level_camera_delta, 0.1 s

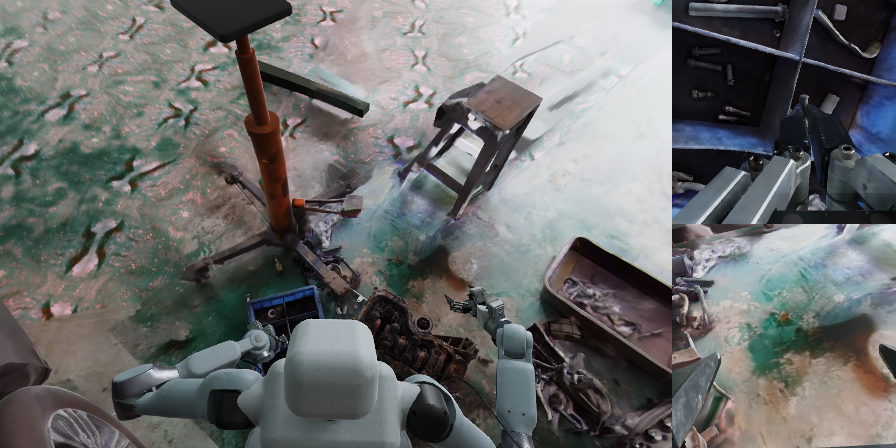R 468 1236 501, -27 58 77, 94 -3 35, 101. L -186 1477 355, 23 95 22, 80 -31 50, 5. Camera 1631, 1 84 54, 100 -1 0

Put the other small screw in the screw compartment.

L481557488501499499495
